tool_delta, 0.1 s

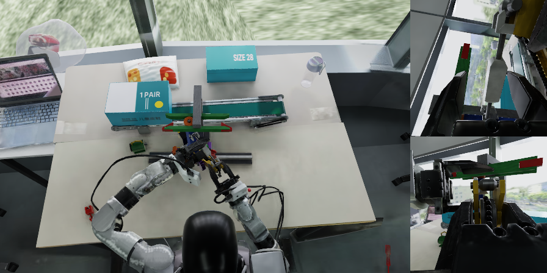R 15 830 316, -50 -34 79, 84 3 54, 28. L -7 805 366, 83 0 55, 8 99 -13, 46. Camera 1063, -1 90 45, 100 2 0

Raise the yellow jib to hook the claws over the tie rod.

R498500495500503499496 L500500500500500500501
